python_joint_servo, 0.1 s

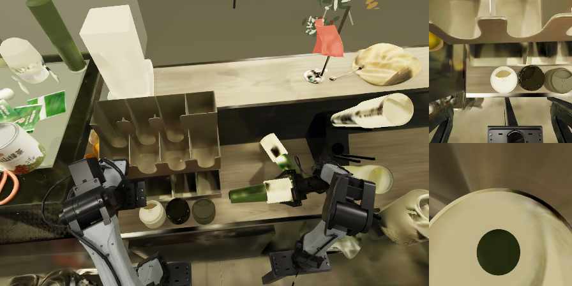R joints -25 98 49 -49 -45 52, 263 -238 56, 21 69 -70, -95 -5 -32, 98. L joints 22 62 92 -92 9 19, 189 298 325, 49 2 -87, 1 -100 -2, 98. Camera -101 48 962, 57 -3 -82, -9 -100 -2
right.servo_j([-0.428, 1.703, 0.852, -0.857, -0.792, 0.911])
right.gripper.move(0.098)
left.servo_j([0.384, 1.086, 1.605, -1.600, 0.165, 0.340])
left.gripper.move(0.098)

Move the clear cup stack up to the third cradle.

right.servo_j([-0.435, 1.687, 0.859, -0.878, -0.797, 0.898])
